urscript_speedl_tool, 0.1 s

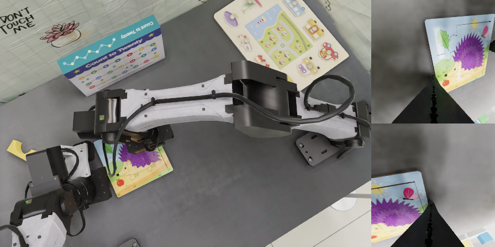R -60 787 118, 25 97 -2, 92 -23 32, 0. L -185 787 21, 26 93 26, 92 -31 22, 0. Camera 801, 0 98 19, 100 0 0

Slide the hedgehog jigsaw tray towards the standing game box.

speedl(in_tool([0.009, -0.030, -0.005, 0.00, 0.00, 0.00]), a=5) # right
rq_move(255) # right
speedl(in_tool([-0.011, -0.017, -0.007, 0.01, 0.08, -0.03]), a=5) # left
rq_move(254) # left
